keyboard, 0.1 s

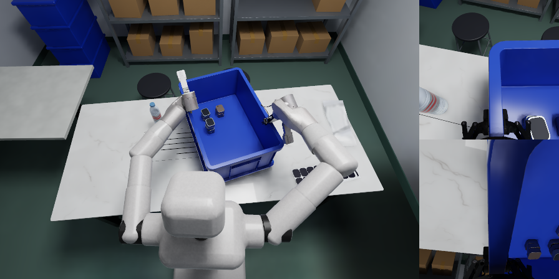R 289 954 661, -10 94 32, -95 0 -32, 19. L -165 948 823, -23 71 67, 95 1 32, 20. Camera 1193, -2 86 51, 100 2 0

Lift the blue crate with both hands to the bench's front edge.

R> x19 L> x20
